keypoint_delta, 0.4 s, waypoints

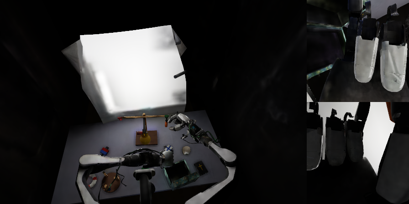R 95 996 638, -100 6 -2, 2 -2 -100, 38, tips 43 99 67, 46 36 74, 27 72 3, 40 72 -13, 54 69 -27. L 23 1065 400, -17 99 -1, 92 16 35, 53, tips 29 -101 69, 26 -23 72, 28 -67 7, 43 -64 -4, 59 -60 -15. Camera 1175, -2 76 65, 100 3 0

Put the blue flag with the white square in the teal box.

R500500500499501506500500494t500499500i500501500 L586527496470492429508483444t500500500
